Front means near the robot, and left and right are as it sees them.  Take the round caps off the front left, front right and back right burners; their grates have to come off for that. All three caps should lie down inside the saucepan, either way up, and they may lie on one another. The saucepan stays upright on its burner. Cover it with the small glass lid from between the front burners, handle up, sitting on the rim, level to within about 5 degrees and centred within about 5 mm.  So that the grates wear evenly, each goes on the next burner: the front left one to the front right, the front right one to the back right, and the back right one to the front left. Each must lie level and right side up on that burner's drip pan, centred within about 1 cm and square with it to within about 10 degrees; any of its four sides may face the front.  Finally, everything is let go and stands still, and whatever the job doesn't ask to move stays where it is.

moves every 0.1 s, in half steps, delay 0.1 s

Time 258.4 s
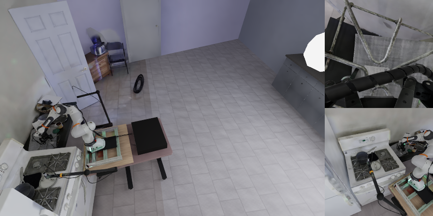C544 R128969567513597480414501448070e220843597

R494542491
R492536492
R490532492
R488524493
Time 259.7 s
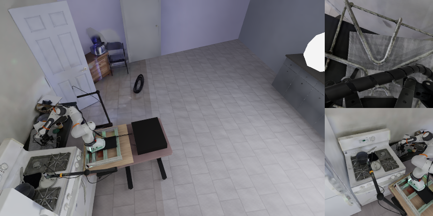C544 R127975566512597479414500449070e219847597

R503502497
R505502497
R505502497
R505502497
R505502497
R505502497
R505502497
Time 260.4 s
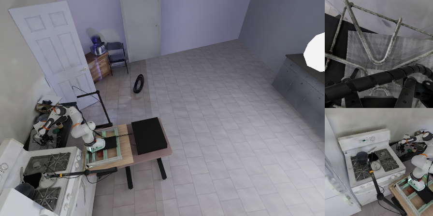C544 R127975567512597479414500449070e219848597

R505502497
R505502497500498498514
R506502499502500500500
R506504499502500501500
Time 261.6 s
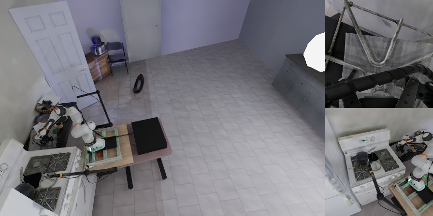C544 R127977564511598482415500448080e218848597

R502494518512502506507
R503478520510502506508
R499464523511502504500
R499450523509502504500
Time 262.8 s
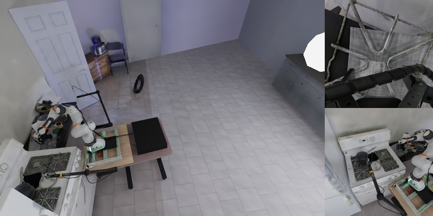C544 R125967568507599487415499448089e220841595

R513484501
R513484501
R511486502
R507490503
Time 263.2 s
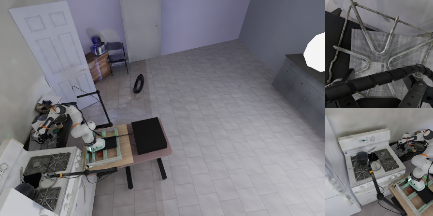C544 R126966568508599486414500449089e221840595

R504494501
hold
hold
hold
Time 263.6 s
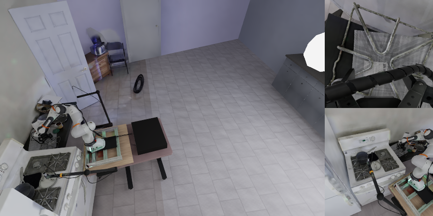C544 R126965568509599486414500449089e221839595

hold
hold
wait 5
R498478500500504500500
R500454500498506499500
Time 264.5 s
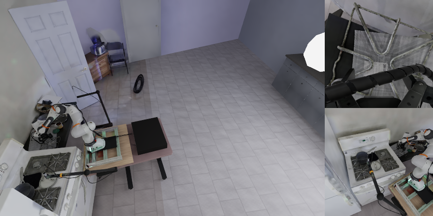C544 R126965568508599486414500449089e222838596

R504408501498514499500
R511370504497520497500
R521340501497524495500
R530328497497528495500
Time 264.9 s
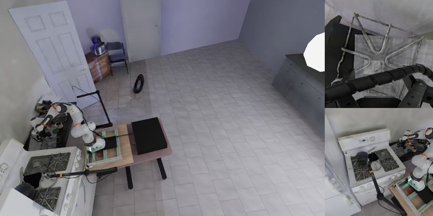C544 R125946567508597479410498457089e227830596

R540336470497528495500
R547350444496528493500
R554388405496526493500
R557420380496524493500
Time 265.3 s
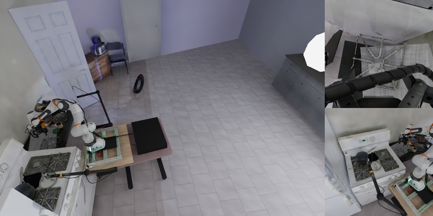C544 R129925559507596472406497467089e234820593

R558460361498518492495
R553486354499516494495
R544504352498514499494
R538512352498514500500
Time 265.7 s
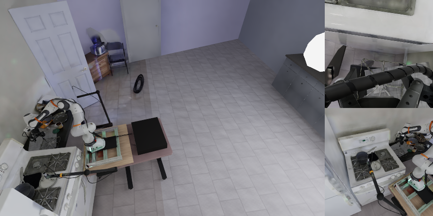C544 R138920535511594468404501471083e237813588

R533512349497514503500
R530510347497514503500
R528508348497514503500
R524506347497514503500
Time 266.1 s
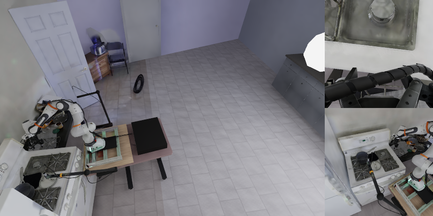C544 R145923510511592463403501474082e234812583

R522506347497514503494
R522504345497512503494
R518508356497512503495
R511514368497512503500
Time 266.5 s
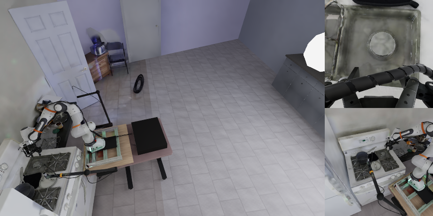C544 R152925483511591460403502477075e229812576

R502524401497512503500
R493530426497510505500
R487528452497510505500
R482526465499508502500
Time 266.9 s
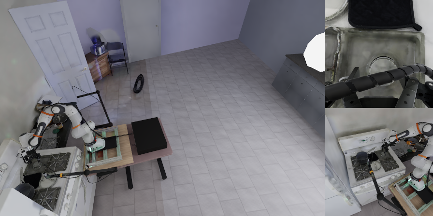C544 R155928473510591459402502479075e225813570

R480520476499508502500
R479516478499506504500
R476508483499506504500
R476504485499506504500
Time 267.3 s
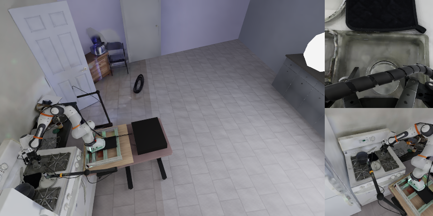C544 R156931471511590458402502479075e223814569

R475500487499506506500
R475500487499506506500
R475500489499506506500
R477500489501506504500
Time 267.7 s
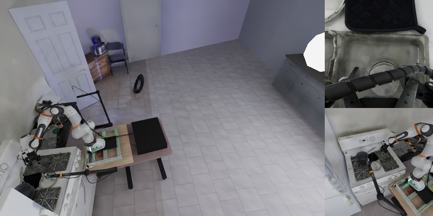C544 R155931471510590458402502480075e223815569

R479500490
R484500493
R491500496
R496502501
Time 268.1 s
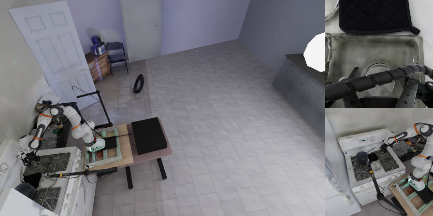C544 R153931469508590458402500482075e222815568

hold
hold
hold
hold
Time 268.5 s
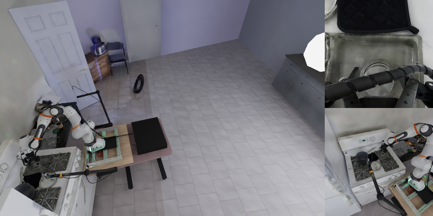C544 R152932470508591458402500482075e221816568

hold
R501508504
R499520506
R500526508
R500530508
R501526504
R502520501
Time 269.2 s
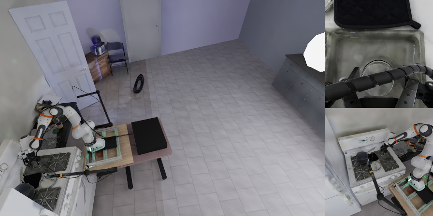C544 R152935471508591458401501483075e220817568

R502512500
R501506498
hold
hold
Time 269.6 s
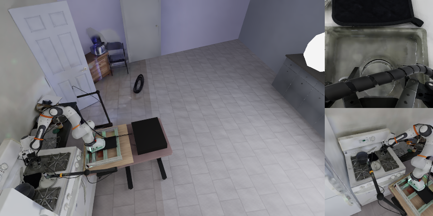C544 R152936471508590458401501483075e220818569

hold
hold
R500502502
R500504502
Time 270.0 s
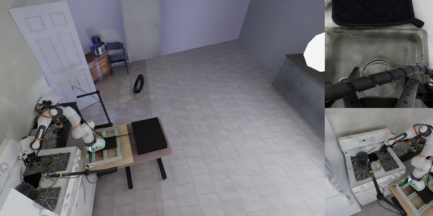C544 R152937471508590458402501483075e220818568

R500502502
hold
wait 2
R500500502500498500467
R500500502500498500467
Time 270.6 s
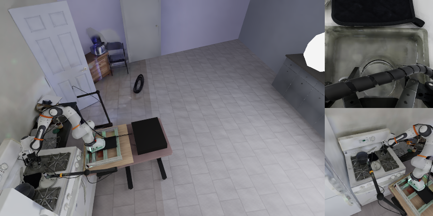C544 R152937471508590458402500482072e220818568

R500500502500500500470
R500500500500500500480
R500500502500500500480
R500500502500500500480
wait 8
R500484502
R500470502
R502430501502500501490
R505390503504498501490
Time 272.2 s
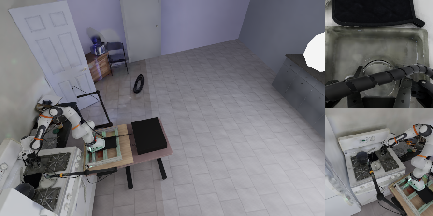C544 R151934470507590457402499481062e222816569

R512348507508498500490
R517322512512498499490
R524312507516496498490
R531314499518496500490
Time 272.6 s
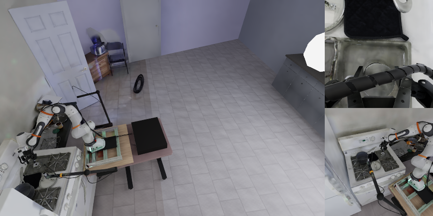C544 R151913469507591459402498479061e228809569

R539346456518492500490
R547376417518488500490
R551424375518486500490
R553458348516486498490
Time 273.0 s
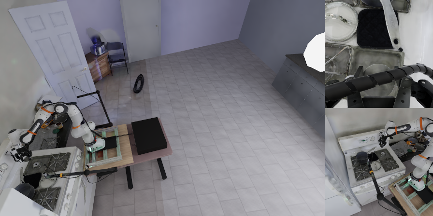C544 R158893456508594467405498470061e234803559

R549480339514486499490
R539492341515484501490
R531496343513484501490
R527498342510484500490
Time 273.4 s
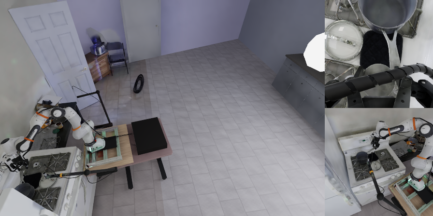C544 R167892430508596475409497459061e229806543

R526502338509486496490
R526508336509486496490
R524522347509488494490
R524534355509490494490
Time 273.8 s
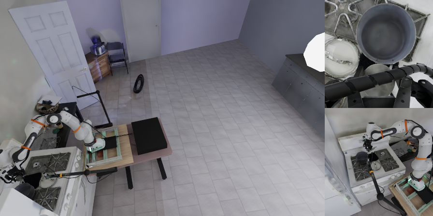C544 R172892408508597479413496451061e224813528

R516546392506496492490
R509554422504500493490
R500548457504504493490
R495540479504506493490
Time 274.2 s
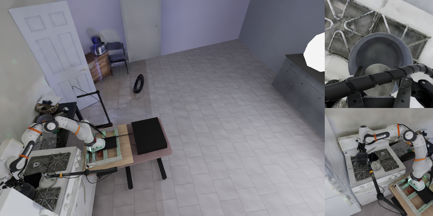C544 R177899392509598480416497446061e221822515

R494526493505506495490
R496518499505506495490
R497510503505506497490
R497508505505506497490
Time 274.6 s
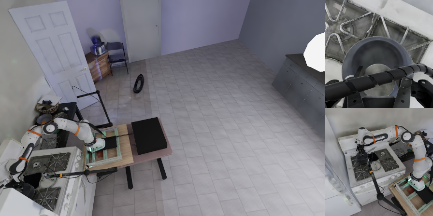C544 R177902390510597480416498446061e220825513

R497506507505506497490
R497506507505506497490
R497506507505506497490
R499506506505506497490
R499506504503504497490
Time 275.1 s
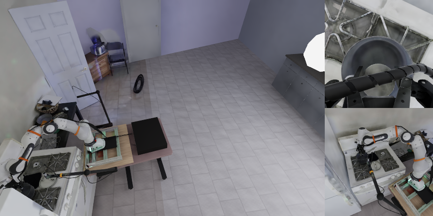C544 R176902391510598481415499447061e219826512

R499504502
hold
hold
hold
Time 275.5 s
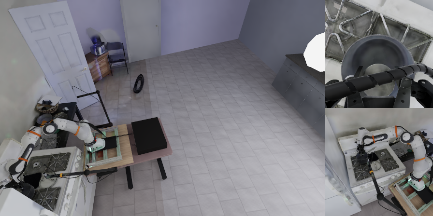C544 R176903391511598482414500448061e219827512

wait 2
R504520501
R504542501
R506564501
R506578499
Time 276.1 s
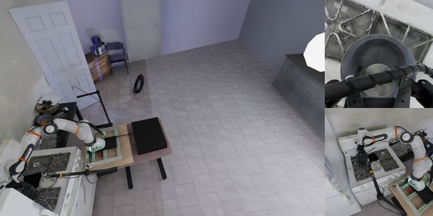C544 R176908392512598483415501448061e218829511

R505576497
R503566497
R501556498
R501548498
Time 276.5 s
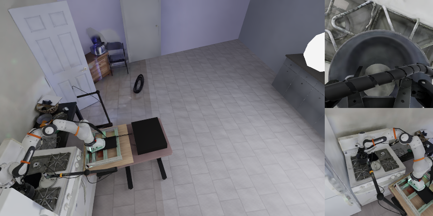C544 R177917391512598484415502448061e217832511

R498548500
R497552505
R495548505
R496542507
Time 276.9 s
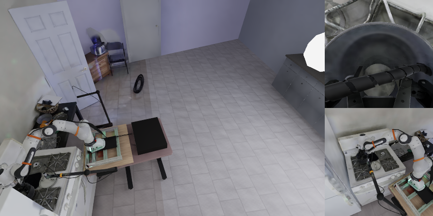C544 R176924392512598484415502448061e215834511

R497530505
R499520504
R500512502497500503514
R502506501497500503508
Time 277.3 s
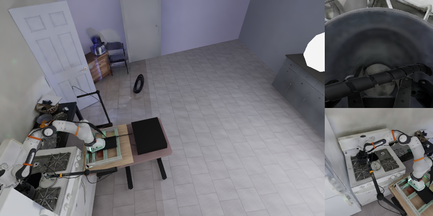C544 R175928393512598484414502448065e214836511

R502504501495500503508
R502504501
R502504501
R503504503
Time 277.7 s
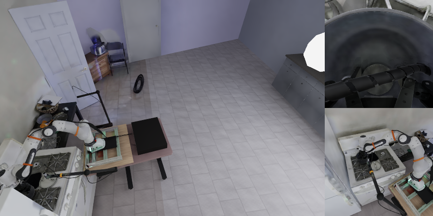C544 R175928392511598483414501448069e214836511

R504504507
R502502510
R500498510
R499494506
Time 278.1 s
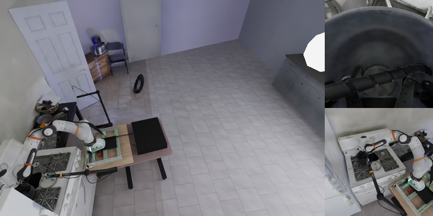C544 R176929392511598481414500448069e214835512

R499492504
R500494500
hold
hold
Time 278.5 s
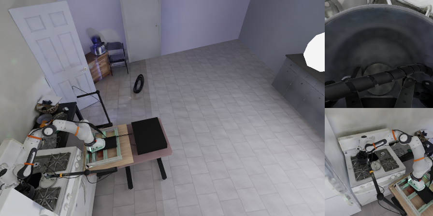C544 R176928393510598482414499448069e214834512

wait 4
R503482493
R502466491
R504442489
R505424487
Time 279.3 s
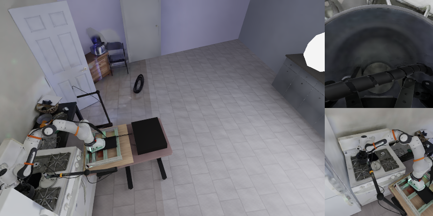C544 R175925392509598481414498448069e215832512

R510394490
R512370491503500493500
R517354510503500493500
R522346526501500494500
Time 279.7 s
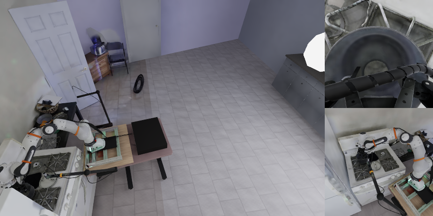C544 R175910391508598481414497449069e218827514

R534388576500500492505
R544432621500500492505
R554478662500500492507
R560506681499498494500
